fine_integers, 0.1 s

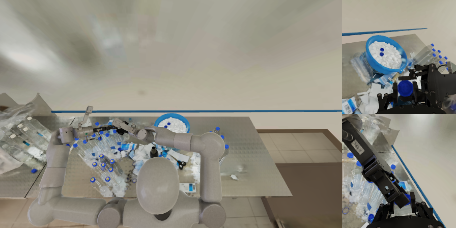R 458 296 393, 52 80 -29, 82 -38 42, 28. L 456 311 398, 51 -80 -33, -56 -60 57, 28. Camera -119 -23 1115, 69 -3 -72, -2 -100 2
45766,29634,39304,-17178,-15261,-16405,2803,45635,31130,39750,20109,-3620,9777,2794

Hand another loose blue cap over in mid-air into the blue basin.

45801,29565,39206,-17207,-15234,-16369,1762,45721,31158,39761,20109,-3620,9777,5050
